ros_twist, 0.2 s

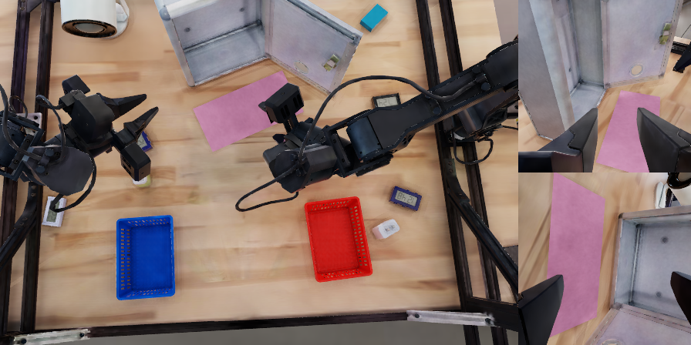R 0 -64 128, 56 57 -60, 53 32 79, 76. L 10 147 214, 60 -73 -32, -78 -63 -2, 26. Camera -247 -25 848, 21 -1 -98, -6 -100 0

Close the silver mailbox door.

right_twist: {linear: {x: -0.036, y: -0.153, z: 0.172}, angular: {x: -0.08, y: 0.53, z: 0.36}}
right_gripper: {position: 0.058}
left_twist: {linear: {x: 0.000, y: 0.000, z: 0.000}, angular: {x: 0.00, y: 0.00, z: 0.00}}
left_gripper: {position: 0.026}
